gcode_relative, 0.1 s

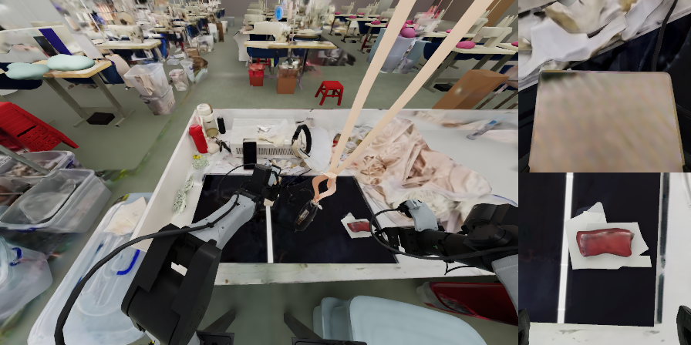R 296 -390 170, 45 2 -89, 12 -99 4, 98. L 506 -16 97, 68 -33 -65, -44 -90 0, 64. Camera 144 22 629, 63 2 -78, 5 -100 1

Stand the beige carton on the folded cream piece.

T1 G91 G1 X0.0 Y0.0 Z0.0 A0.0 B0.0 C0.0 S98.2
T2 G91 G1 X-0.1 Y-0.3 Z-4.1 A0.3 B0.5 C0.1 S58.2
